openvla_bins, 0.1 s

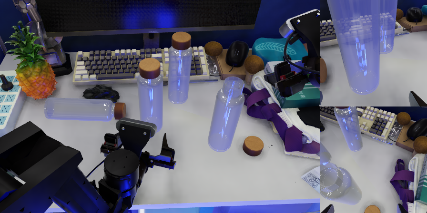R 243 -66 569, -38 -4 92, 87 -35 34, 63. L -34 69 688, 24 -58 78, 97 20 -15, 87. Camera 625, 0 -69 -72

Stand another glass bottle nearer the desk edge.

128 128 128 128 128 128 185 126 128 128 128 126 125 255
